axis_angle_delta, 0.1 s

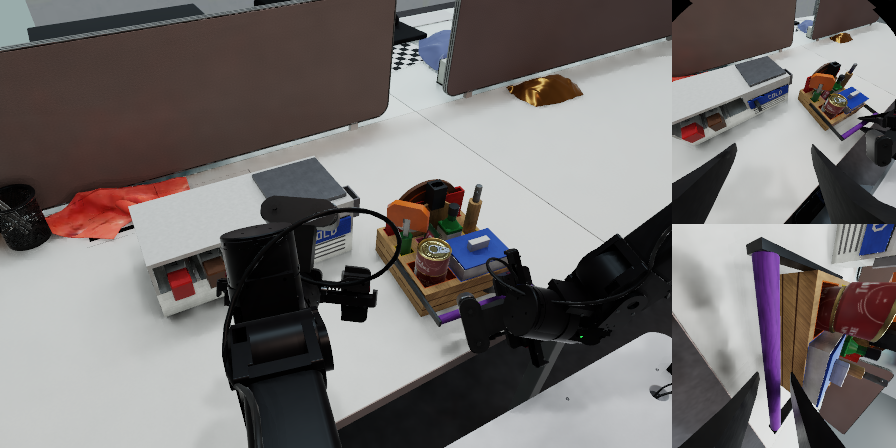R 217 -98 46, 76 -5 -64, 64 -5 76, 34. L 266 194 201, 71 -49 -50, -57 -82 0, 82. Camera -113 349 631, 68 -35 -65, -45 -89 0

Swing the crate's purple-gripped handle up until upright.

right position: 0.0 0.0 0.0; rotation: -0.11 -0.01 -0.99 0.4; gripper: 1.6
left position: 0.0 0.0 0.0; gripper: 8.2
